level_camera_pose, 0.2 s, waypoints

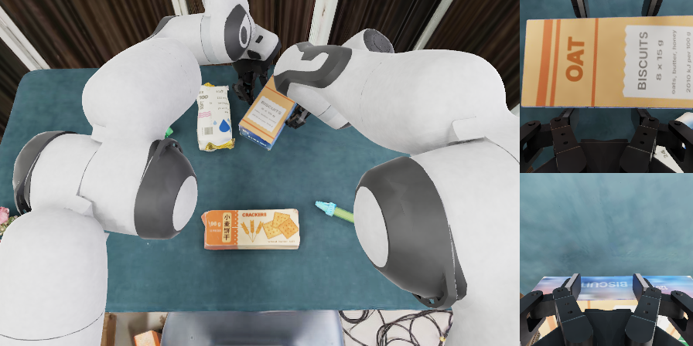R 82 767 526, -36 91 20, -47 0 -88, 60. L -15 769 593, 24 97 -10, -48 3 -88, 60. Camera 857, -1 91 42, 100 2 0
R521692381464591520453500412060 L496692398524597490452503412060

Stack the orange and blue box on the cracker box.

R515691384464591521451500413060 L501691392525596485451499413060
